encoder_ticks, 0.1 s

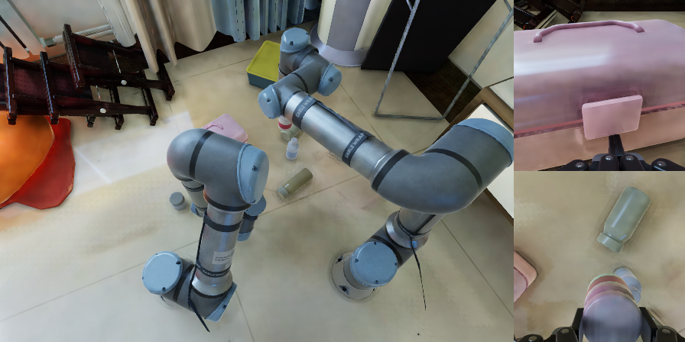R joints -54 -97 -94 -79 90 46, 515 -90 240, 0 0 -100, -18 -98 0, 51. L joints -116 -125 -145 48 131 -30, 436 137 60, 79 34 -50, 39 -92 0, 1. Camera -150 27 1075, 47 -1 -88, -3 -100 -1
1437,941,981,1149,3072,2573,51,732,630,399,2595,3534,1705,1

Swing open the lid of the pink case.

1436,943,980,1149,3072,2573,11,744,749,393,2474,3518,1705,0
